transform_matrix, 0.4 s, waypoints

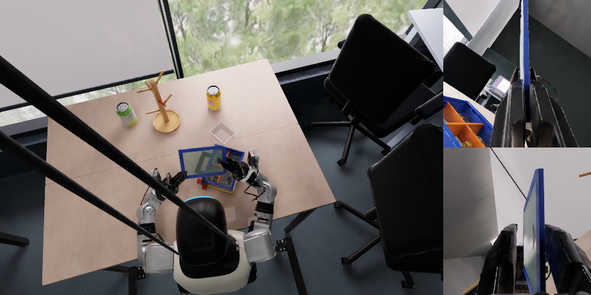R 293 -67 205, 34 76 55, 84 2 -55, 22. L 275 69 176, 37 -78 50, -83 -4 56, 4. Camera -87 -39 1041, 46 -3 -89, -11 -99 -2
right matrix: 0.425 0.838 0.344 0.293 -0.652 0.019 0.758 -0.067 0.628 -0.546 0.554 0.205; gripper: 0.022
left matrix: 0.416 -0.831 0.370 0.275 0.620 -0.039 -0.783 0.069 0.665 0.555 0.499 0.176; gripper: 0.004

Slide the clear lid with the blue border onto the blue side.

right matrix: 0.428 0.834 0.348 0.284 -0.644 0.012 0.765 -0.087 0.634 -0.552 0.542 0.189; gripper: 0.023
left matrix: 0.415 -0.835 0.362 0.273 0.621 -0.031 -0.783 0.068 0.665 0.550 0.506 0.177; gripper: 0.000
